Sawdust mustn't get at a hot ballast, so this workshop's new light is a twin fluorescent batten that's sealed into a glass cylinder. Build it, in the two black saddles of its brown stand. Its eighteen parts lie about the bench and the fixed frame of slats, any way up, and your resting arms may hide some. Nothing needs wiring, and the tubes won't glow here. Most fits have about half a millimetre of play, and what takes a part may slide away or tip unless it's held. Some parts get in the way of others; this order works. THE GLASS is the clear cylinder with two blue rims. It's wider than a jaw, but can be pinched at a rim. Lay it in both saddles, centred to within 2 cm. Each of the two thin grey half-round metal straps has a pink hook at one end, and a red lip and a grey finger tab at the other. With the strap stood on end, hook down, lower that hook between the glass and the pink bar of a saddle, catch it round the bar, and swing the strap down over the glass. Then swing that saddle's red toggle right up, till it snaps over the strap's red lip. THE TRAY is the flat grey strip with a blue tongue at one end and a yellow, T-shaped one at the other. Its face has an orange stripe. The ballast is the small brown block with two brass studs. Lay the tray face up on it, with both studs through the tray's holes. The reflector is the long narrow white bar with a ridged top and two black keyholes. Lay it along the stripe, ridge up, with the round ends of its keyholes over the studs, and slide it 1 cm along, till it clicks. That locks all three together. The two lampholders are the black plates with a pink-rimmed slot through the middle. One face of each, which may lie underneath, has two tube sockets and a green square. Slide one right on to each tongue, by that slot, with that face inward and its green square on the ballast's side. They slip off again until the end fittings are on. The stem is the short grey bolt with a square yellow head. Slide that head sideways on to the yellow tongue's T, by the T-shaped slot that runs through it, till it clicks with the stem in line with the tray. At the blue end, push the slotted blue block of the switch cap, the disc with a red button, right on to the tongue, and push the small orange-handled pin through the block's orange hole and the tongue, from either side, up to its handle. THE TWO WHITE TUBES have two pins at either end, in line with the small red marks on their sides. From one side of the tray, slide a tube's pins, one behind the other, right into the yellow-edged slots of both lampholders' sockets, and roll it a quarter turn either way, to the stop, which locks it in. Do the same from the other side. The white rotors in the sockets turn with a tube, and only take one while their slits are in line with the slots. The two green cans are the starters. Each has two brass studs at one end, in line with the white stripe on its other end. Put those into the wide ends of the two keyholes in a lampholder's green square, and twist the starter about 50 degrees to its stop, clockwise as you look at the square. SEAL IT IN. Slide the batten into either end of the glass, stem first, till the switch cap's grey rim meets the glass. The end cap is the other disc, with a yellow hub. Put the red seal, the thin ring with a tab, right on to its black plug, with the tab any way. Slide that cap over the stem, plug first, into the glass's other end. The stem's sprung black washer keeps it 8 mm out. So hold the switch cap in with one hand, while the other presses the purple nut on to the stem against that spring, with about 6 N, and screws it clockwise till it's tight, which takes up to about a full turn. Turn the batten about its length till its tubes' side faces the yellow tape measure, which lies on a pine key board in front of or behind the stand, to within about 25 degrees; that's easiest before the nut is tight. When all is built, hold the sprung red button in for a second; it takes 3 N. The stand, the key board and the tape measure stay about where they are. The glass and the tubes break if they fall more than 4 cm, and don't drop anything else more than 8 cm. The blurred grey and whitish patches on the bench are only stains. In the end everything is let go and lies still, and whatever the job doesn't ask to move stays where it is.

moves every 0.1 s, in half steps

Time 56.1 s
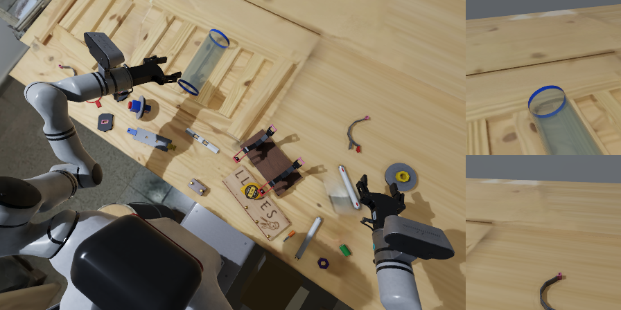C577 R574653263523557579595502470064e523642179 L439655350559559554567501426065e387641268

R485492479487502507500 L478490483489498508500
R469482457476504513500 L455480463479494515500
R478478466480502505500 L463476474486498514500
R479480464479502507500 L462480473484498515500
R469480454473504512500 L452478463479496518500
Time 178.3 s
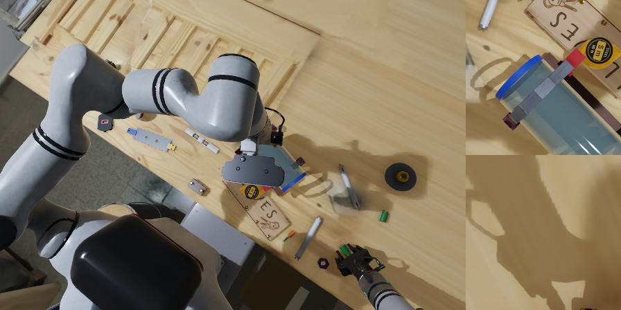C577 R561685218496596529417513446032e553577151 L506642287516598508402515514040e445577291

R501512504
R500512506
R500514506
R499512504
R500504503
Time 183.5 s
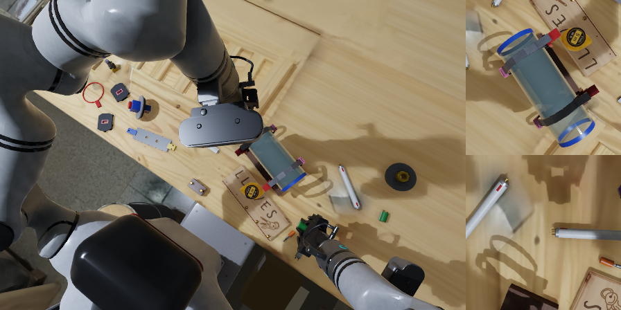C577 R525649238484595526452516414018e556563168 L492613297513599510401514495040e436558292

R460490525503486500490 L491478506500496500500
R447492532503484500490 L487472510500496500500
R436488540504480499490 L486466511501494499500e485468493
R460492525503486500490 L491480506e486474494
R457494522503486500490 L491476506500496497500
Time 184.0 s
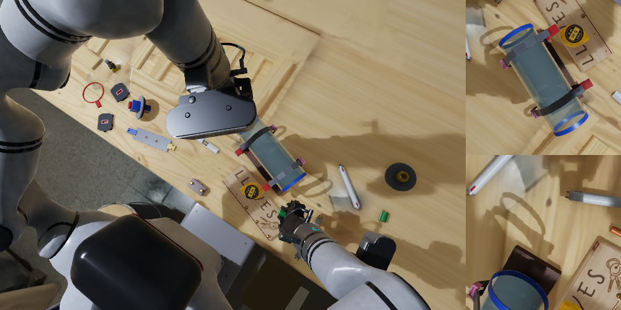C577 R515647245481595526462518409018e559566179 L490608299513598511401514492040e434553290

R443498528501486499490 L487472510500496500500
R430496535503480500490 L484466513500494500500
R456496521503486500490 L491480506
R457498522503488500490 L497492503
R446502528503484500490
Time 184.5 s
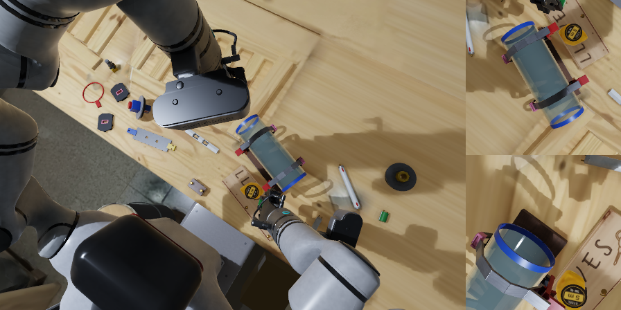C577 R501647251479594525473519406018e558569196 L488603300513598511402514488040e433550289

R432500533503480500490 Le493486496
R457500519501488501490e488516554 Le492486494
R456500521503488500490e485518551 L501496499
R446504528503486500490
R430504535504480501490
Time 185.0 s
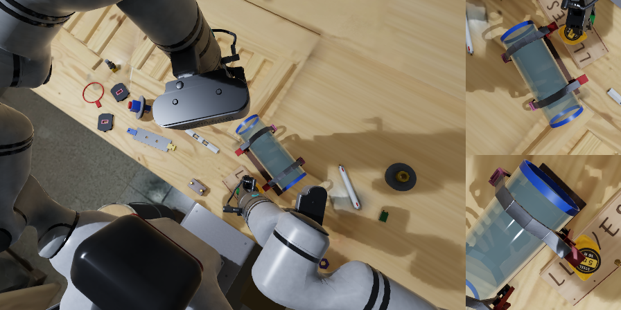C577 R488648259475594525486522403018e554572212 L488603300513598512402514488040e432548288

R456504521503488500490
R456504521503488500490
R446510528503484500490
R433510532503482500490 Le494488494
R456508518501488501490 Le494488494
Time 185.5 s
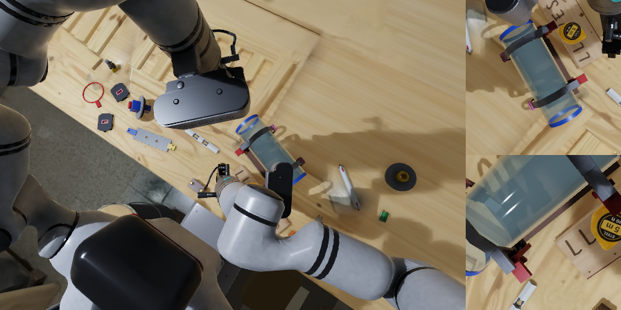C577 R475649265472593524497524403018e546575225 L487603301513599512402514488040e432547288

R457512519503488500490 L501496499
R449520528503486500490
R435520531504480501490
R460512517503488500490
R460518517503488500490e471528525
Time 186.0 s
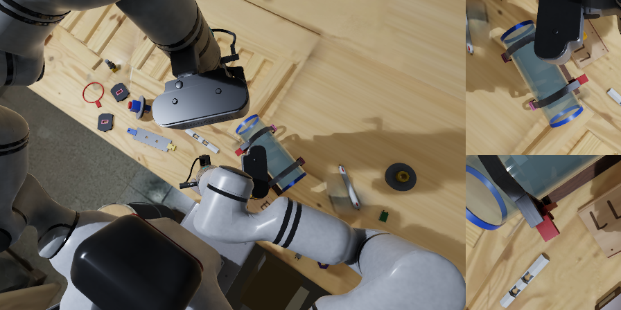C577 R464654272470592523509527404018e538578233 L487603301513598512402514488040e431547288

R452530525503484500490e463538531
R438536525504482501490
R462522512503488500490 Le497490491
R466526511501488501490 Le497488491
R459542521504484501490 L501496499
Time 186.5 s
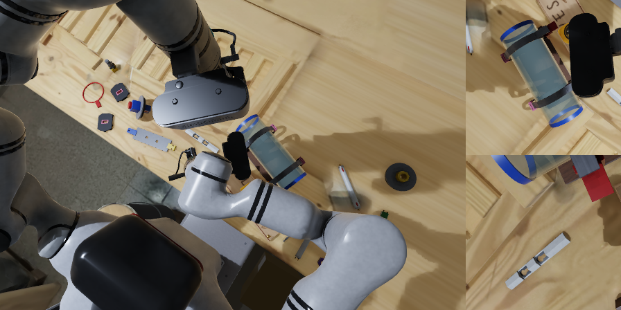C577 R454661278467592523521531407018e530586239 L487603300513598512402514488040e431546287

R449550522504482501490
R466530511503490500490
R473534507503490500490
R470552512504484501490
R466560514504484501490
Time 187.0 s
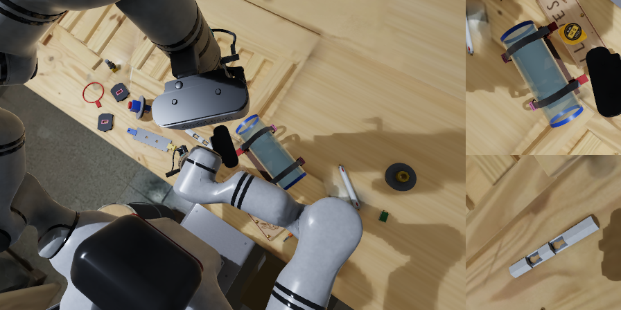C577 R445673282464591522533535412018e523594241 L487602300513598512402514488040e431545287

R476536507501490501490
R483530503500494500490e484532498
R487536504501494501490e486534497
R486536500
R490528501500496500490
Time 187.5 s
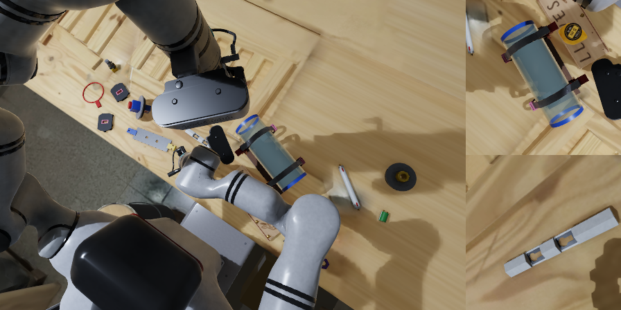C577 R442681283462590521538536415018e520600241 L487602300513598512402514488040e431545287

R493518501
R496516499 Le499490493
R497516500 Le497490491
R499516499 L504498499
R499514499
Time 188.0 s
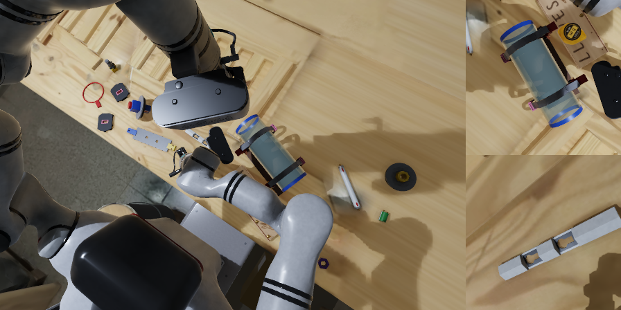C577 R441686284462590521539536415018e518603241 L487602300513599512402514488040e430544286

R497514500
R497514500
R499510499
R499504499
Re500490503
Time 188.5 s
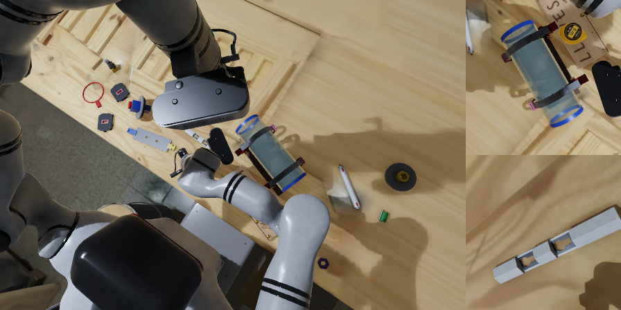C577 R441688283462590520539536415018e518604241 L487602300513598512402514488040e430544286

Re501490504
hold
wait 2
R501502501
R501504501
R500504500
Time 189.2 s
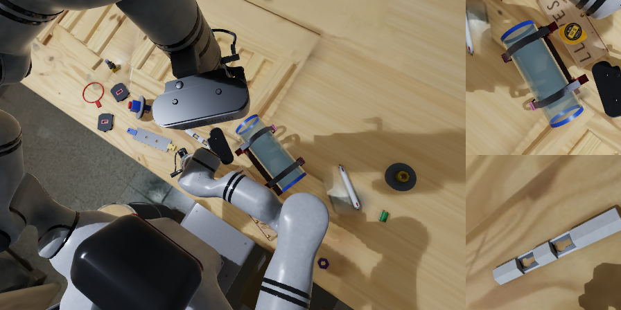C577 R441688284462590521539536415018e517603241 L488602300513598512402514488040e430544286

R499506499
R499506499
R500500500
R500500500
hold
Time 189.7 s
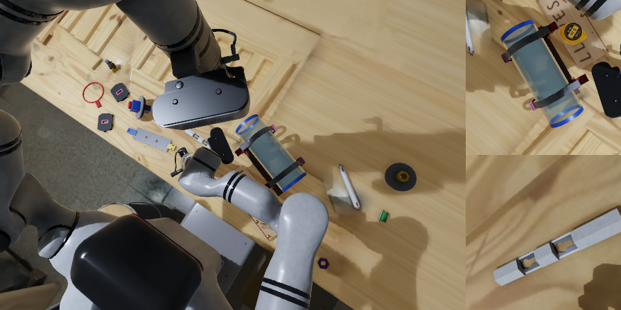C577 R441688284462590521539536415018e517603241 L488602300513598512402514488040e430544286

hold
hold
R499500499500500500514
R499498499500500500510
R499498499500500500507
R500502494
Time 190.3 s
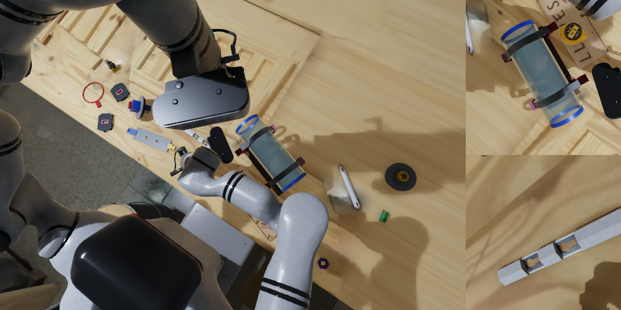C577 R441688285462590521539537415025e517603241 L488602300513598512402514488040e430544286

R500502494
R500502494
R501502496
R501502496
R501502496
R501502496
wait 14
R504498499 L476516507497490500505
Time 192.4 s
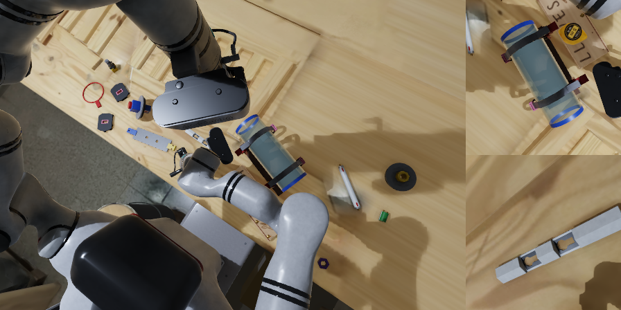C577 R441688284462590521539536415026e517603241 L487603300513599512402514487041e428544287

R506492497 L450532515496480499505
R506488500 L439534524496478499500
R503486503 L440534522496478499500
R500484503 L442536521494476497500
R500482503 L442536521493478499500
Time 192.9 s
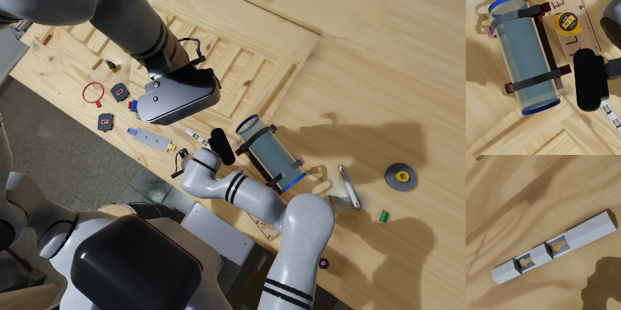C577 R443686283462590520539535415026e519602241 L473613305512599510407514466045e413546296

R500482503 L440534522494478500500
R500482503 L440536519496476499500
R501484501 L440536519496476499500
R501484504 L440536519496476499500e440520514
R501482504 L440538519496476499500e443522511
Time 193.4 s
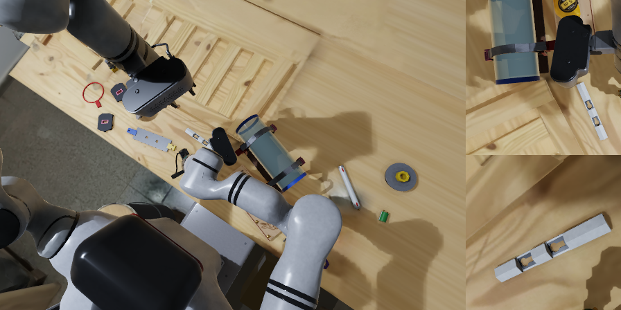C577 R444683282462590520539535415026e521600241 L458622309511599507416513447045e397549299

R500482503 L439540524496476501500
R499488504 L439536524496476501500
R497492506 L439536521497476500500
R496494504 L439538518497476500500
R496494504 L439538518494476500500
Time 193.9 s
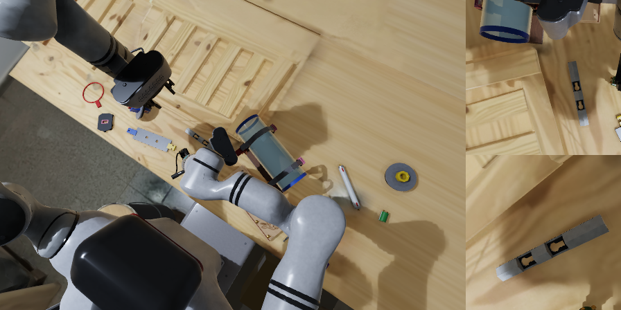C577 R444682282462590520539535415026e521599241 L445631313510599506428511431045e385552298

R496494504 L438538519494476500500
R497494506 L438538519496476501500
R497494506 L439538518496476501500
R496496504 L439538518496476501500
R496496504 L438538516496476501500
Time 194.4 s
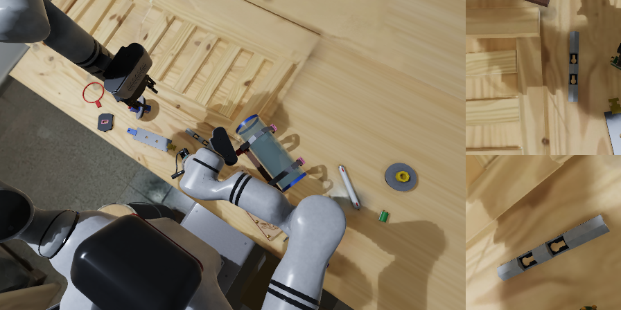C577 R444682282462590520539536415026e521599241 L428642319509600504446508416045e374553294

R497496503 L439538515496476501500e465514487
R497496503 L439538515496476501500e466516488
R496496504 L438540516496476501500
R496496504 L438538519496476501500
R497496503 L438538519496476501500
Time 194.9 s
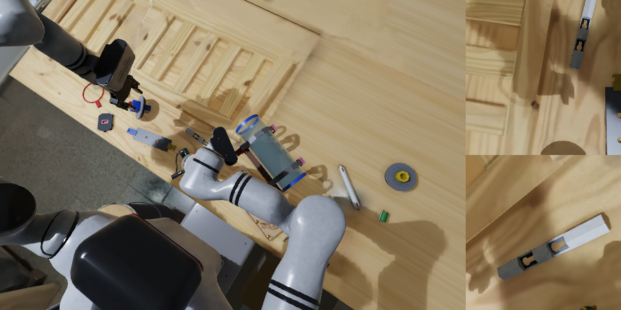C577 R444682282462590520539536415026e521599241 L413652323508600501466504406045e367556291

R497496503 L439538515496476501500
R497496503 L439536515496476501500
R496496504 L439536518497476503500
R496496504 L445534515497478503500
R497496503 L466524508497486500500
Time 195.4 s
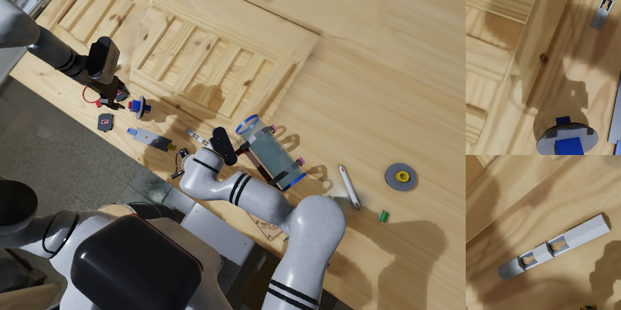C577 R444682282462590520539536415026e521599241 L399661328506600500485501401045e363558290

R497496503 L473520507497488500500
R497496503 L473518507497488500500
R497496503 L473518504499490501500
R497496503 L479516504499492501500
R499498504 L482512504499494501500
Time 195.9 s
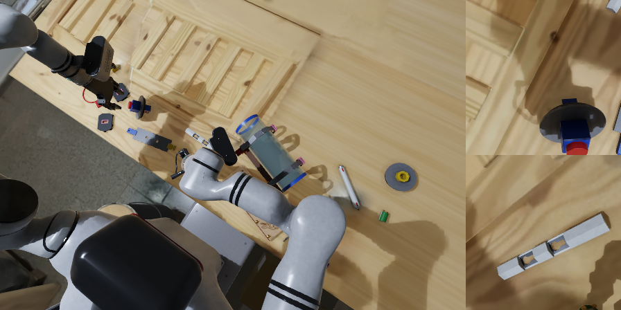C577 R444682282462590520539536415026e521599241 L393665329506600499494499400045e362560290

R499498504 L483510503499494501500
R499496504 L487508501
R496496504 L489508503500496500500
R496496504 L489508503499494499500e492514500
R497496503 L487508501e492514500
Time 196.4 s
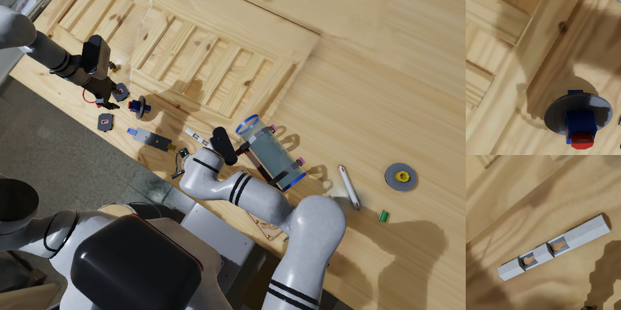C577 R444682282462590521539536415026e521599241 L390667330506600499498499400045e361562290

R497498503 L489506500
R497498503 L494502500
R497496503
R497496503
R497498503
R497498503
R497496503
R497496503
R497496503
R497496503
R497498503
R497498503
hold
L527508499499498501500
L550514499
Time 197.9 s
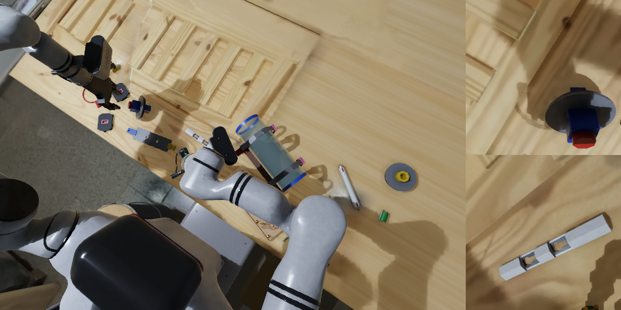C577 R444681282462590521539536415026e521599241 L392668331505600498501498400045e361564291

L547510499
L531516497
L525522497501500501500
L521516496
L511514500
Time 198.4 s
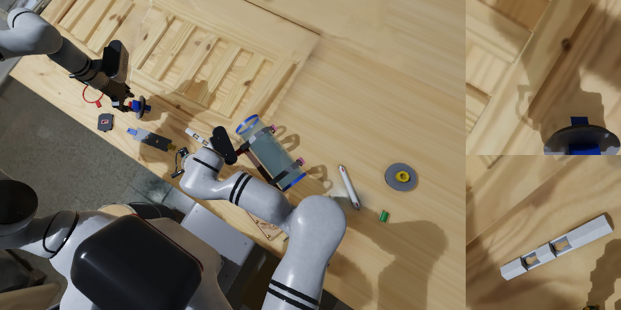C577 R444681283462590521539536415026e521599241 L399672330505600498500498400045e364567295

L506520500
L506520500
L503510500
L501508501
L501512501
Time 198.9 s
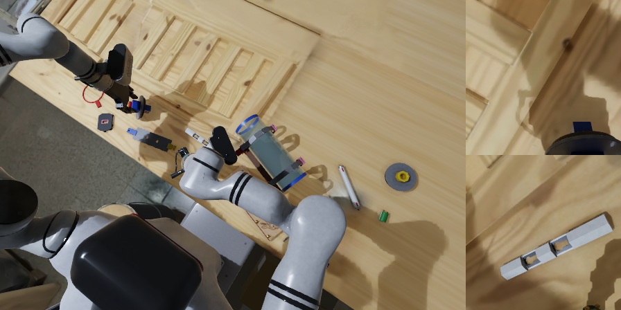C577 R444681283462590521539536415026e521599241 L400676330505600498500498400045e365569296

L501516499
L501516499
L500512500
L500506500500498500460
L500502500500498500460
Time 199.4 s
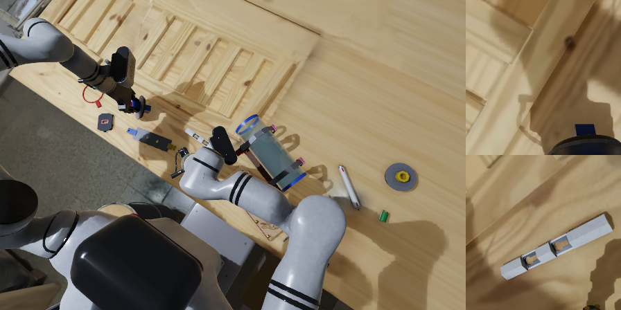C577 R444681283462590521539536415026e521599241 L400678330505600498500498400032e365571297

L500502500500500500469
L500502500500500500470
L500502500500500500470
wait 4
R510474510507504507514 L501478499
R520448523513508513514 L504454499499498499490
R534440534515510513509 L541442499497486491490
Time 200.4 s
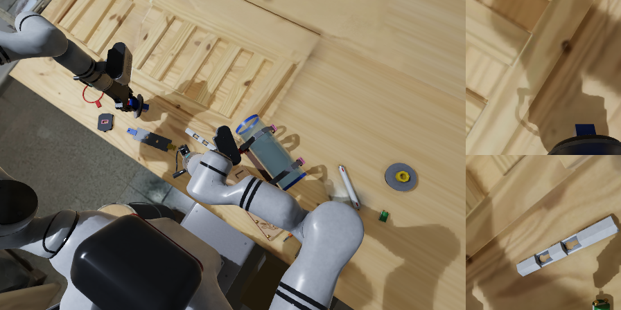C577 R445676284458587525535542416038e526598239 L400674330505600498501498400032e365568296

R534440534515510513500 L571444495494476486490
R529448527511510511500 L578450494493478484490
R525454523510508510500 L568458495493478487490
R522460520508506509500e530508476 L562464495492480489490
R522460520508506509500e527512476 L565464495492482489490e511506509
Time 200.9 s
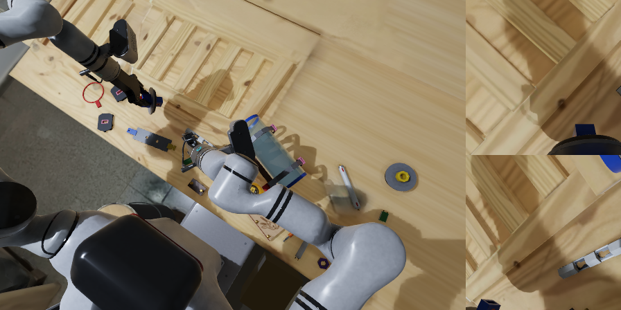C577 R451661292450578538524555420040e537597232 L418662328518598493524489403032e368566297

R524462519508508509500 L567462494490480487490
R524462519510508510500 L564464493490480487490
R522460520510506510500 L564464493492480489490
R522460520507506510500 L568462492490482487490
R521460519507506510500 L565464492489482489490
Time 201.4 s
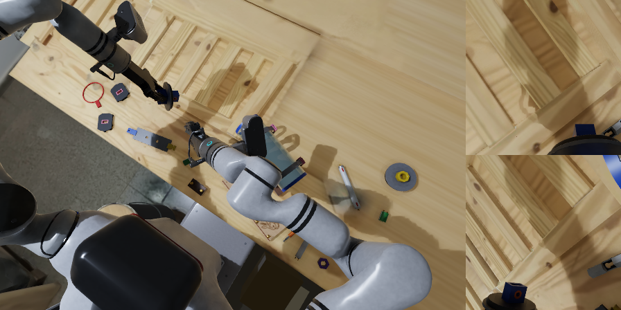C577 R455650297446570547514563423040e543597227 L434652327530595489540477411032e372566300

R521462519510506510500 L565464492489482489490
R521460519510506510500 L567462491489482489490
R521460519507506510500 L565462492489482489490
R521460519507506510500 L567462491487482490490e521510513
R521462519508508511500e513516479 L567462491487482490490e524512513
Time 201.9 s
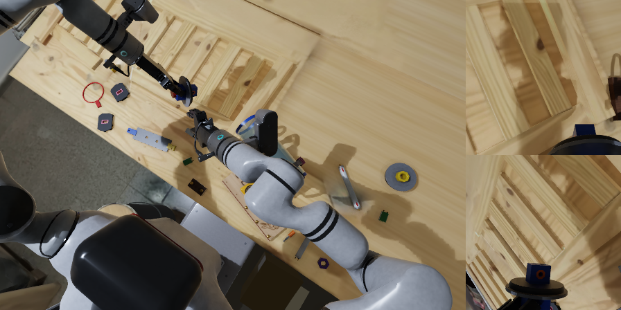C577 R460639302442560555503570428040e547597222 L451643325541590486553464424032e377567302

R521464516508506509500e510518479 L559468492487486490490
R513482507504502504500 L537480495493492493490
R508486506503502506500 L533482493494492494490
R511482509503504506500 L534480495493492496490
R513482510504504504500 L534480495494494494490
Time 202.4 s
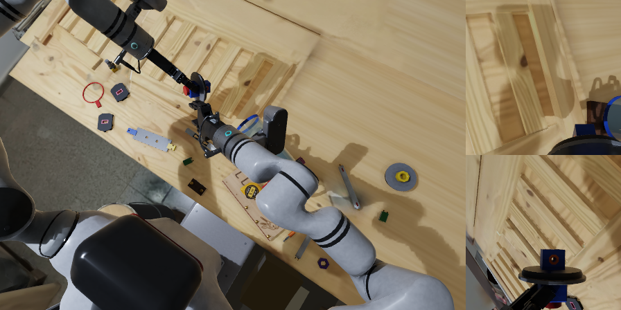C577 R462633304440554559498573432040e548600219 L460638324547587484558456432032e381568304

R510486507503502503500 L526484495493494496490
R507490504501502504500 L521488496494494497490
R508492506 L518490496497496497490
R507494504501502501500 L517490497497498497490
R507492504 L516490496497498497490
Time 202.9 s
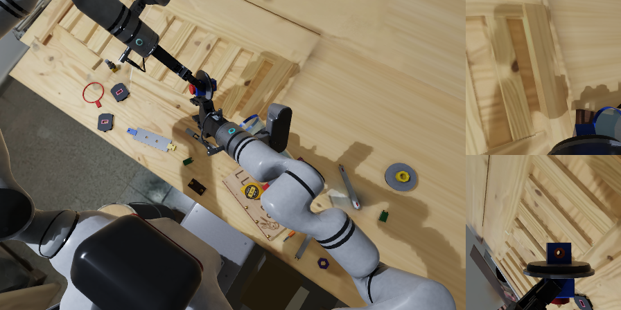C577 R463630306439551561495574433040e549600218 L464635324549585482560452436032e383568305

R507492504501502501500 L516490496497496497490
R507492504 L516492496497496497490
R506496503 L511494497
R504500501 L506496497
L504496499
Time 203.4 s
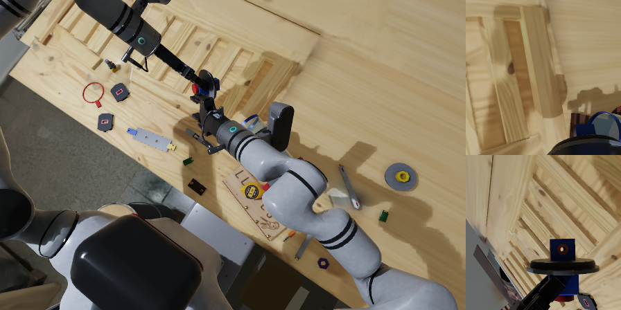C577 R464629306439550562494574433040e549600218 L466635323551584482561450438032e384568305

L504496499
L504496499
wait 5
R525502509
R552504519
R565502526
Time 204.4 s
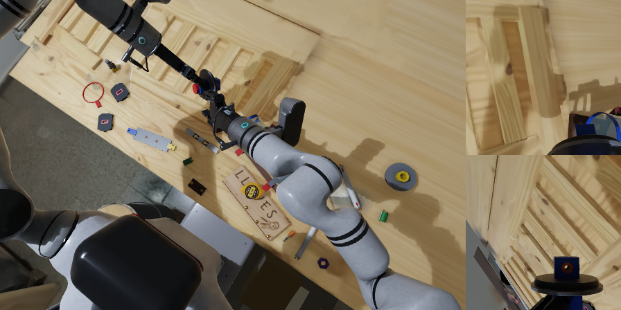C577 R471630309440550562495575434040e550600216 L467634323551584482561450438032e384567305

R561502525
R556504523499500504500
R554504523
R525508520
R504510518
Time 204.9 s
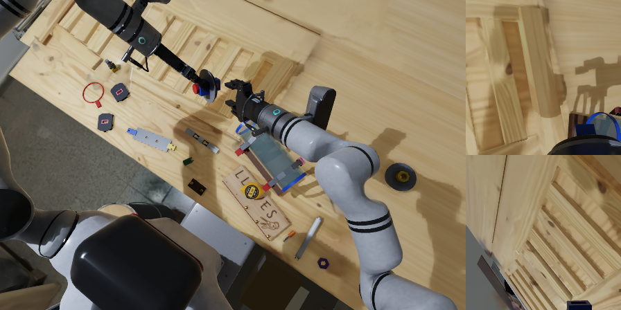C577 R484631315439550562494574434040e550602216 L467634323551584482561450438032e384567305

R486512517
R479514518
R474514517
R476514518
R477516520
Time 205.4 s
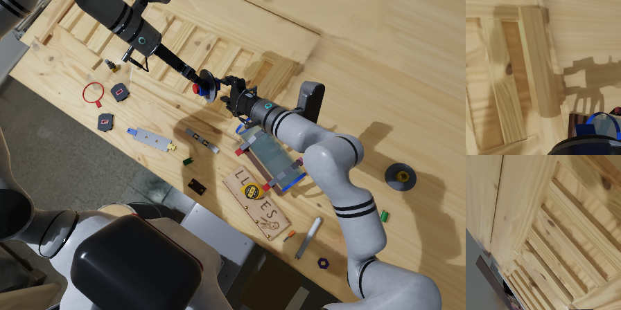C577 R480635320439550562493574433040e546604220 L467634323551584482561450438032e384567305

R476516518
R477514517
R480510514
R483508511
R489504506
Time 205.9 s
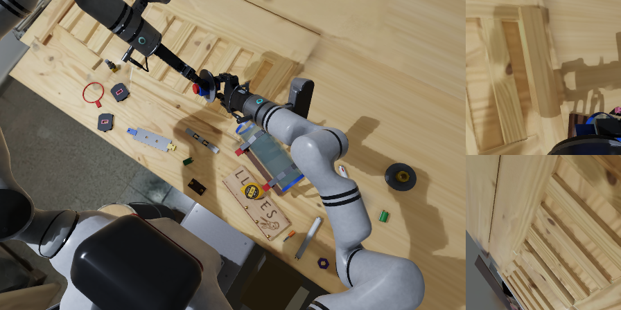C577 R476638323439550561493574433040e543605223 L467634323551584482561450438032e384567305

R489504506
R489506508
R487508507
R489506508
R490504507
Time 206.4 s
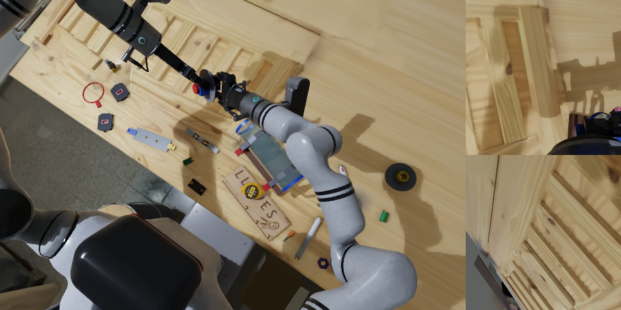C577 R474640325439550561494574433040e541606225 L467634323551584482561450438032e384567305

R491502503499500501460
R494502500500500500460
R497502500500500500473
R497500500500498500473
R497500500500498500473
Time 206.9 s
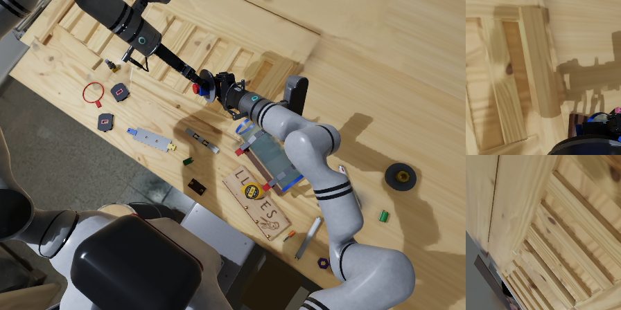C577 R474640326439550561493574433028e541606225 L467634323551584482561450438032e384568305

R496500499
R496502499
R496502499
R496500499
R496500499
R496502499
R496502499
R496500499
R496500499
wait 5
L500500500499500499514
L500500500499500499510
L500500500500500500508
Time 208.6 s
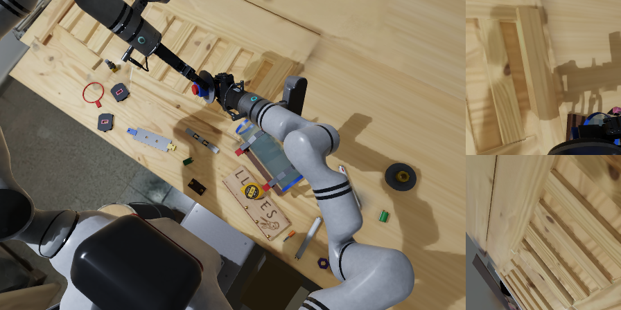C577 R473640325439550561494574433028e541606226 L467634323552584482560450438041e384568305

L499504501
L499504501
L497504500
L496504501
L497504503
L497504503
L497504503
L496504501
L496504501
L496504501
L496504501
L496504501
L497504503
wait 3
L490486504
L482470507
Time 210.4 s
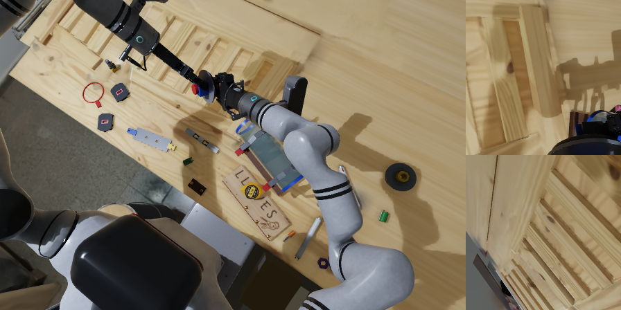C577 R473640325439550561494574433028e541606226 L466634323551584482560450438041e384567305

L480460508
L482460507
R521486485494506503490 L490476504
R543472469491512506490 L499490501
R558470462490514504490 L500496497
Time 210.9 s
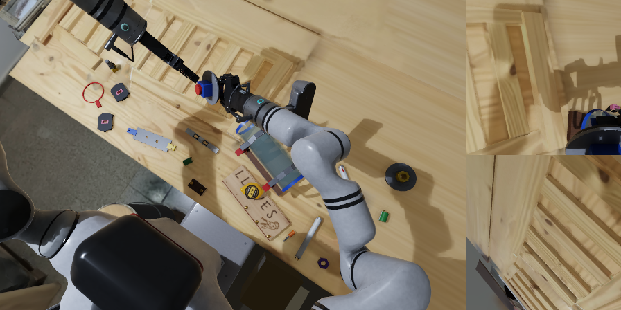C577 R478636321440551562487570430028e545603221 L462627325551584482560450438041e383564304

R560476458489516503490 L501496499
R557478458490516504490
R558482457490514504490
R561488457489514506490
R558492454489516506490
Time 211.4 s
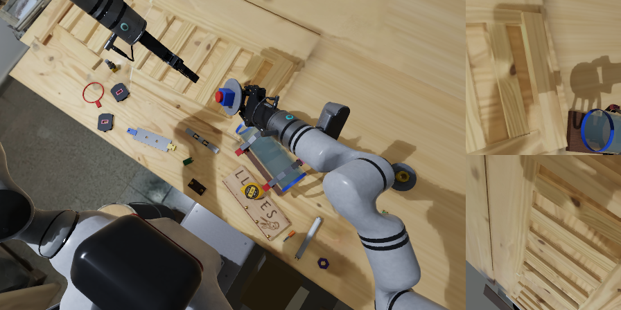C577 R492630310446554565474562426028e554598209 L462627325551584482560450438041e383564304

R558494451489516506490
R558498451490516504490
R560504452489518506490e517502441
R557508450489516506490e513506439
R556514451490516507490
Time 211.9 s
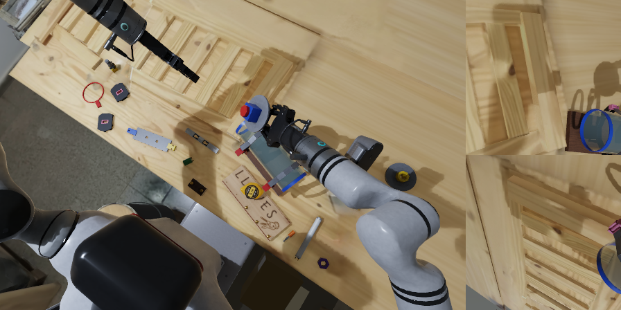C577 R506629298452557567459553426028e559596194 L462627325551584482560450438041e383564304

R554516450489518508490
R556516448489518508490
R553520448490516507490
R553524448490518507490
R551526447489518508490
